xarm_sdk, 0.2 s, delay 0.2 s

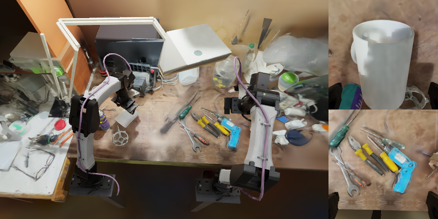R 279 -351 313, 45 1 -89, 1 -100 -1, 90. L 380 185 116, -1 1 -100, -55 -84 0, 90. Camera -187 -48 986, 55 2 -84, 5 -100 1
right.set_servo_cartesian([278.5, -351.1, 312.7, -179.6, -27.0, 0.6])
right.set_gripper_position(850)
left.set_servo_cartesian([379.6, 185.5, 116.3, -179.8, 0.6, -33.3])
left.set_gripper_position(850)

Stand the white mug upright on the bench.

left.set_servo_cartesian([381.9, 185.8, 76.0, -180.1, 4.3, -33.9])
